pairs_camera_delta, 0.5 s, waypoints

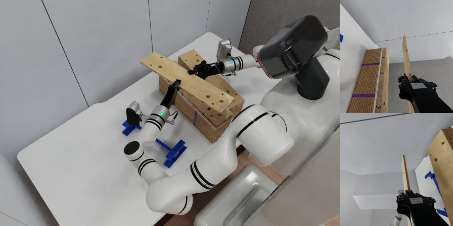R 80 -151 1035, -94 23 -26, -6 63 78, 8. L 27 -101 990, 40 -70 60, 7 -62 -78, 23. Camera 1032, 0 -57 -82

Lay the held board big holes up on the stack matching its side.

R: position x=+43 y=-10 z=+48 rotation rx=+18.1 ry=+21.3 rz=-2.7 grip=-8 | L: position x=-39 y=+31 z=-28 rotation rx=+0.0 ry=-0.1 rz=-0.3 grip=+1
